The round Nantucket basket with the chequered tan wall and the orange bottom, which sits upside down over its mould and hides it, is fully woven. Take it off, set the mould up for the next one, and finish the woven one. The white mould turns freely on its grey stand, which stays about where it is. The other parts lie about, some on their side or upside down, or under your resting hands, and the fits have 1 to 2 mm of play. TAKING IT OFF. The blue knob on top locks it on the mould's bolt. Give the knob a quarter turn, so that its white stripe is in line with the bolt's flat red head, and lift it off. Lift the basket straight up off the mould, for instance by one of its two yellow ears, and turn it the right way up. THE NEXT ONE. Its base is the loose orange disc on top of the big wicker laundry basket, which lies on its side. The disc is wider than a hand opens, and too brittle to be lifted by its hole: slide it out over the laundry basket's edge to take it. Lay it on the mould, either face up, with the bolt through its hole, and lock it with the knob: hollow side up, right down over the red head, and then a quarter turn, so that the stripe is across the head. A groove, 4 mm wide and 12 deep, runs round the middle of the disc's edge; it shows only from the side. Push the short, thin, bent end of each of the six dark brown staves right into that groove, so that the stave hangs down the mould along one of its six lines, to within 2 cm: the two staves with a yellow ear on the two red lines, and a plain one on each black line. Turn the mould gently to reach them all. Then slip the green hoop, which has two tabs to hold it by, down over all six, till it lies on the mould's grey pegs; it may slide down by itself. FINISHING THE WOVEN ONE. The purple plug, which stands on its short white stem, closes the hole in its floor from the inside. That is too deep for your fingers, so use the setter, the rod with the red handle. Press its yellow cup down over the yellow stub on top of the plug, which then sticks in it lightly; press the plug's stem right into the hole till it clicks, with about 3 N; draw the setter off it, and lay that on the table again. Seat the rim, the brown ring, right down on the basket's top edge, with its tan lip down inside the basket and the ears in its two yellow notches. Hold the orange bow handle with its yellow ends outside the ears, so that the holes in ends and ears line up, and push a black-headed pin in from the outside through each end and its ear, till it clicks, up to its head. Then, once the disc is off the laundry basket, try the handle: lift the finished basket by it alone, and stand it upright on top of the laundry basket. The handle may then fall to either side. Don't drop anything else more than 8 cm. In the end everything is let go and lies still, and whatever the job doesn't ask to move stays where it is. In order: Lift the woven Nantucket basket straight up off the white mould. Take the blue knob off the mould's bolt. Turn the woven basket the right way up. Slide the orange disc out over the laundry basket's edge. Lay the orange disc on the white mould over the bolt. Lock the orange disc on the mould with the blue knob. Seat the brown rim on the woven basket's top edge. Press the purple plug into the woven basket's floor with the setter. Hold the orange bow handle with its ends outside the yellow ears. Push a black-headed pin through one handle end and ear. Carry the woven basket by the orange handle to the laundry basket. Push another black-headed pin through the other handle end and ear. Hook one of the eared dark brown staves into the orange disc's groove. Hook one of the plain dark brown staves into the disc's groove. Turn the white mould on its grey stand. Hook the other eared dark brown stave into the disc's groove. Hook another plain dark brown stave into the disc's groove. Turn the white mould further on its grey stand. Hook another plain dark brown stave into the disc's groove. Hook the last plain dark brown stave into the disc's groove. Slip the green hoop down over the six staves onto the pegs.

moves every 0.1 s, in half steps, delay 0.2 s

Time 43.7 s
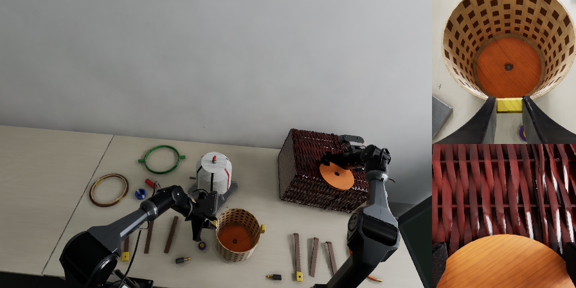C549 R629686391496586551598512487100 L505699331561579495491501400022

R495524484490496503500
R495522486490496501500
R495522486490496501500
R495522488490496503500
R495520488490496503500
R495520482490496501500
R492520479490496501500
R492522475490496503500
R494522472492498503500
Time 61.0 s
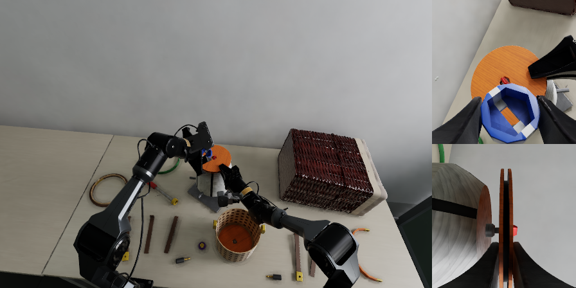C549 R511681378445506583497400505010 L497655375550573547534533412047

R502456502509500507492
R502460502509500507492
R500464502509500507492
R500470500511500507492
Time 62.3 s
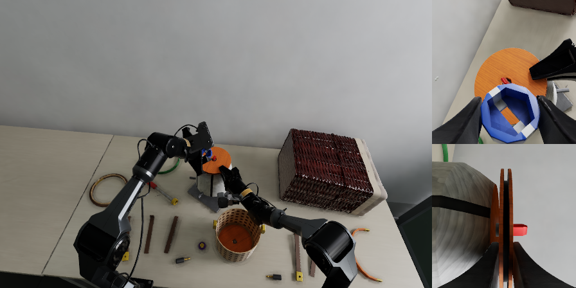C549 R511683378445505583498400504010 L497655375550573547534533412047

R502492500
R502492500
R500492500
R502492500
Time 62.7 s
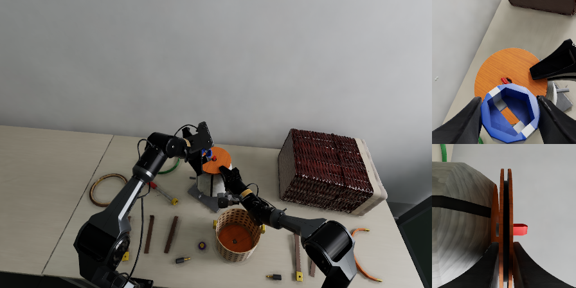C549 R511683378445504583499400504010 L497655375550573547534533412047

R502492500
R500492500
R500492502
R500492502
R500492502
R500492500
R500492500
R500492502
R500494500
R500494500
R500494500
R500494500
R500494502
R500494500
R500496500
R500496500
R500496500
R500496500
R500496500
R500500500
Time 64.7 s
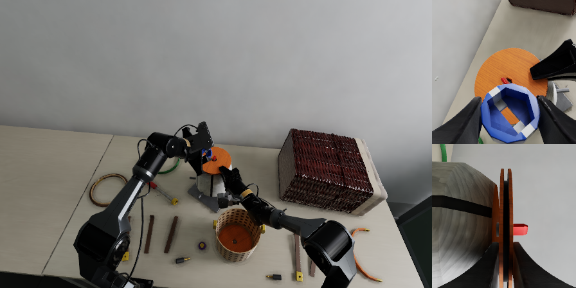C549 R511683378445504583499400504010 L497655375550573547534533412047

R500500500
hold
hold
R500504500498500498514
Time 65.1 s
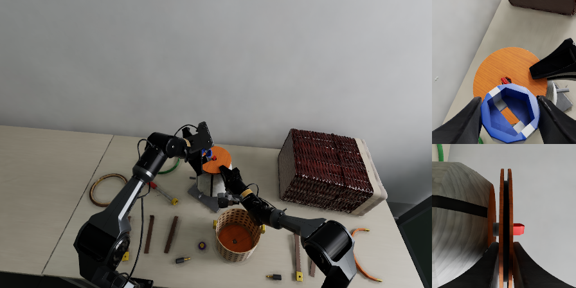C549 R511682378445502583500400503010 L497655375550573547534533412047

R500504500498500498508
R504504494498500498505
R507506489
R516508477 L509512507494504494490
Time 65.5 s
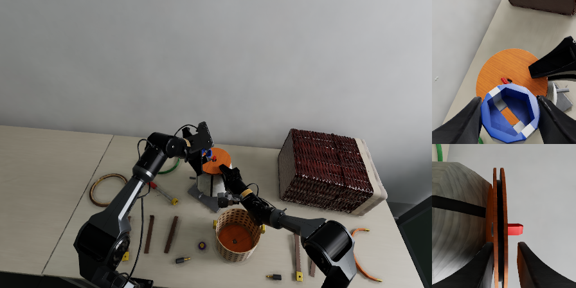C549 R511682378445502583500400502019 L497655375550573547534533412047

R523512464 L519526513487508491490
R533512459494500500500 L537550533476516476490
R539508459494502502500 L548570550467522463490
R562506473479510512500 L545570563468522452490
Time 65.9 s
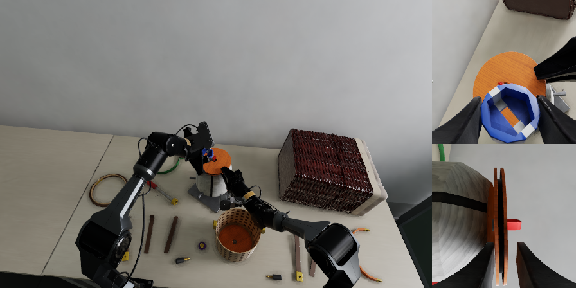C549 R514682375445503583500400503018 L499657376554573543533529410047

R583508487463516519500 L537562565472518448490
R610514497444524531500 L524544548483512461490
R626522500431532540500 L513532531492506473490
R631530488427536546500 L507520513497504486490
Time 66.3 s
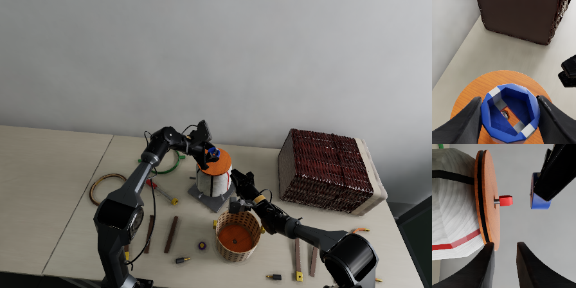C549 R525679372449506586509401512018 L505669386574563524528505404047

R631534478428540548500 L504516504498502494490
R627538462432542548500 L500514504
R622538450434544549500 L498514504
R617542436438548549500 L498512504
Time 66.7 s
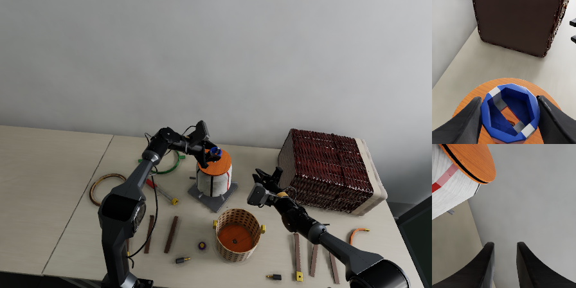C549 R547678371465526590541418539018 L507671388580557521525501403047

R613544427440552551500 L498510502
R606546417442554551500 L498510502
R599546410444556553500 L498510502
R588548399448560554500 L498510502
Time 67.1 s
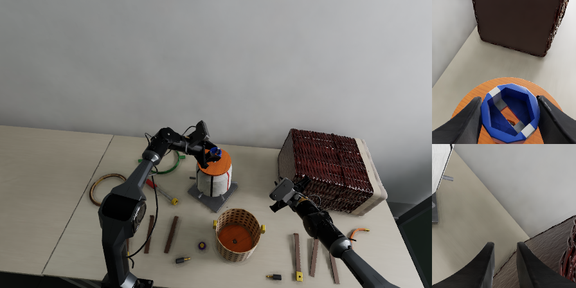C549 R567680362481545587573447543018 L507672388580557521525500403047

R582550391450562554500 L498508502
R571550390454562552500 L500504502
R563550389456560548500
R543544408465548537500
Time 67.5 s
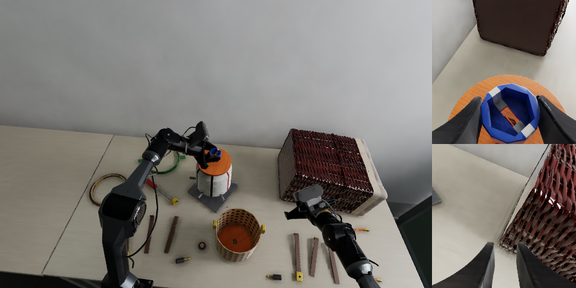C549 R582683348493561579596483521018 L506673389580557521526499403047

R524540428472536528500
R508532455481520516500
R504526474487508507500
R503522484488502501500
